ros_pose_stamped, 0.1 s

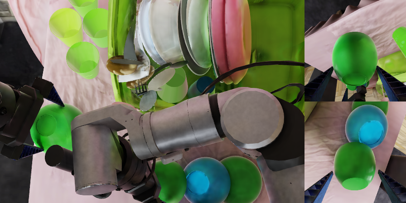R 196 -2 75, -11 -41 -90, -88 -37 28, 102. L 316 226 123, -6 -34 -94, 91 -41 8, 102. Camera 179 6 974, 22 0 -98, -1 -100 0
right_pose: {position: {x: 0.1955, y: -0.0017, z: 0.0748}, orientation: {x: 0.826, y: -0.520, z: 0.063, w: 0.209}}
right_gripper: {position: 0.1024}
left_pose: {position: {x: 0.3164, y: 0.2256, z: 0.1232}, orientation: {x: 0.831, y: 0.529, z: -0.120, w: 0.127}}
left_gripper: {position: 0.1023}

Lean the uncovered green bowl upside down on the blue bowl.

right_pose: {position: {x: 0.1974, y: 0.0084, z: 0.1051}, orientation: {x: 0.827, y: -0.520, z: 0.063, w: 0.206}}
right_gripper: {position: 0.1034}
left_pose: {position: {x: 0.2680, y: 0.2224, z: 0.1297}, orientation: {x: 0.838, y: 0.493, z: -0.147, w: 0.180}}
left_gripper: {position: 0.0620}
